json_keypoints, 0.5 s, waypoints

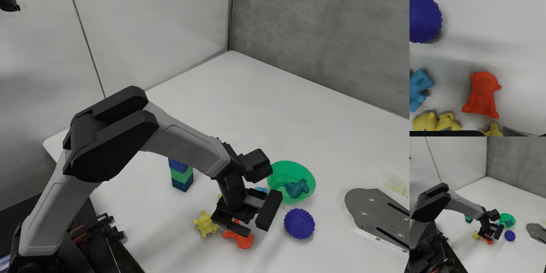R 399 -175 86, 14 -26 -95, -98 -19 -10, 70. Camera 93 -361 718, 53 50 -69, 68 -73 0
{"arm": {"points": [381.4, -143.7, 200.9, 442.9, -166.4, 90.7, 354.4, -183.4, 82.0]}}

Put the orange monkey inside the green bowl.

{"arm": {"points": [382.1, -148.9, 144.6, 438.7, -169.8, 31.5, 350.2, -185.8, 26.0]}}
